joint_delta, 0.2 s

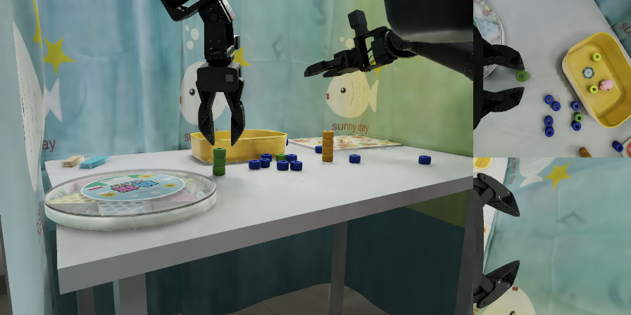R joints -1 -9 -1 -119 -9 41 7, 591 -225 219, 94 15 -29, 16 -99 -1, 92. L joints -48 69 -66 -120 94 65 29, 338 246 75, 20 -14 -97, -64 -77 -1, 36. Camera -363 626 194, 84 -50 -19, -51 -86 0

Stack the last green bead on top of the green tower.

L510452510525663450689501
